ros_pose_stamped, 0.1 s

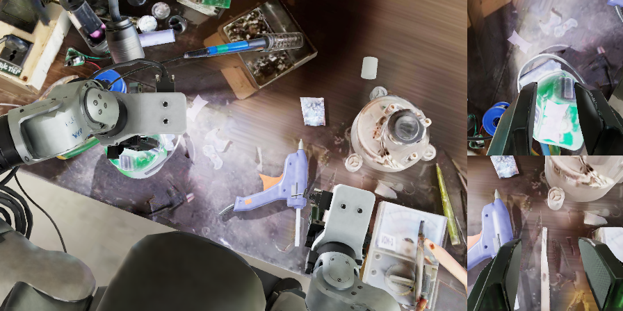R 232 -114 89, 66 8 -75, 12 -99 0, 44. L 226 157 128, 16 -34 -93, -92 -40 -1, 30. Camera 111 -7 1017, 14 6 -99, 39 -92 0
right_pose: {position: {x: 0.2319, y: -0.1145, z: 0.0891}, orientation: {x: -0.933, y: -0.057, z: -0.354, w: 0.022}}
right_gripper: {position: 0.0440}
left_pose: {position: {x: 0.2264, y: 0.1573, z: 0.1275}, orientation: {x: 0.821, y: -0.538, z: 0.165, w: 0.100}}
left_gripper: {position: 0.0299}

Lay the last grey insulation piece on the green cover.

right_pose: {position: {x: 0.2320, y: -0.1144, z: 0.0891}, orientation: {x: -0.933, y: -0.057, z: -0.354, w: 0.022}}
right_gripper: {position: 0.0443}
left_pose: {position: {x: 0.2305, y: 0.1441, z: 0.1209}, orientation: {x: 0.837, y: -0.509, z: 0.180, w: 0.090}}
left_gripper: {position: 0.0293}
